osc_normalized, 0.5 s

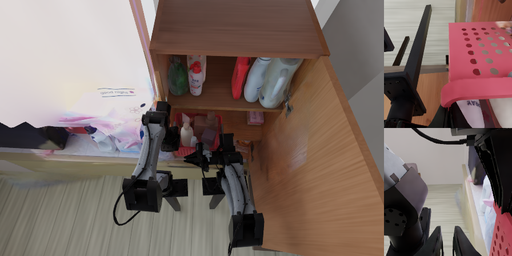R 86 29 144, 4 99 -13, 100 -5 -4, 12. L 146 70 147, -1 -30 -95, 99 -10 2, 4. Camera -196 11 972, 46 -1 -89, -5 -100 -1

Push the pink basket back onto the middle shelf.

[0.053, -0.003, -0.007, 0.008, -0.003, 0.012, 0.77, 0.052, 0.000, -0.002, -0.002, -0.079, 0.001, 1.00]
